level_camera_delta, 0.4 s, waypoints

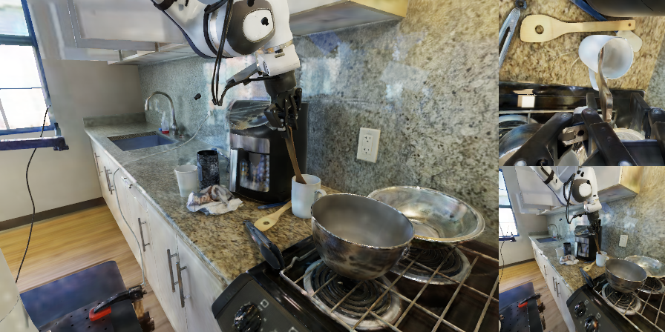R 104 127 668, 24 93 27, 62 -36 70, 39. Camera 427, 0 32 95, 100 1 0

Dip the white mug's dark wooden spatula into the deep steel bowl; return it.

R501519502500499500501
